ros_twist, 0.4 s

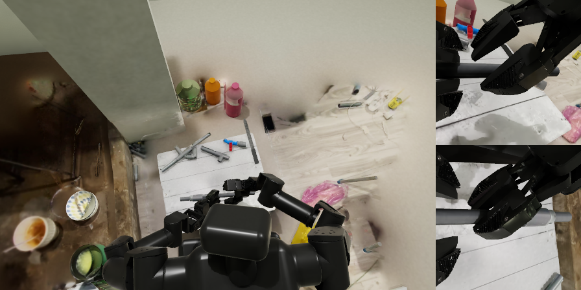R 317 2 141, 0 58 -81, 100 0 0, 50. L 316 40 137, 57 -60 -56, -70 0 -71, 21. Camera 57 43 1509, 37 -2 -93, -9 -100 -1

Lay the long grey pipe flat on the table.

right_twist: {linear: {x: 0.000, y: -0.018, z: 0.025}, angular: {x: 0.00, y: 0.00, z: 0.00}}
right_gripper: {position: 0.052}
left_twist: {linear: {x: 0.003, y: 0.003, z: 0.000}, angular: {x: 0.00, y: 0.00, z: 0.01}}
left_gripper: {position: 0.000}
